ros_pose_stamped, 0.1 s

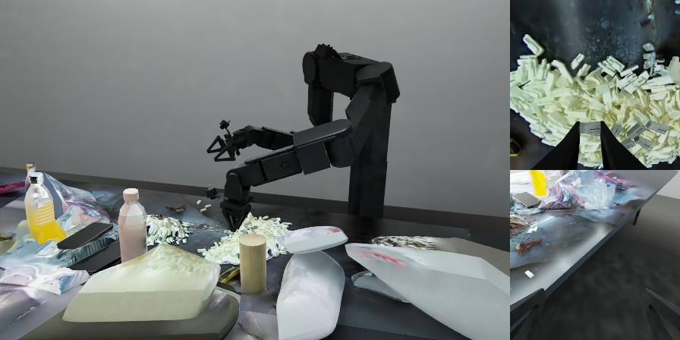R 437 -236 126, 92 -2 -39, -1 -100 2, 99. L 526 288 69, 7 -7 -100, -74 -68 0, 20. Camera 1005 1739 811, -33 -88 -34, -94 35 0
right_pose: {position: {x: 0.4371, y: -0.2360, z: 0.1262}, orientation: {x: 0.834, y: 0.000, z: 0.551, w: 0.010}}
right_gripper: {position: 0.0994}
left_pose: {position: {x: 0.5260, y: 0.2879, z: 0.0688}, orientation: {x: 0.914, y: -0.402, z: 0.046, w: 0.017}}
left_gripper: {position: 0.0197}

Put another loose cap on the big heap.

right_pose: {position: {x: 0.4371, y: -0.2337, z: 0.1251}, orientation: {x: 0.835, y: 0.000, z: 0.551, w: 0.010}}
left_pose: {position: {x: 0.5268, y: 0.2946, z: 0.0577}, orientation: {x: 0.919, y: -0.392, z: 0.043, w: 0.020}}
left_gripper: {position: 0.0162}
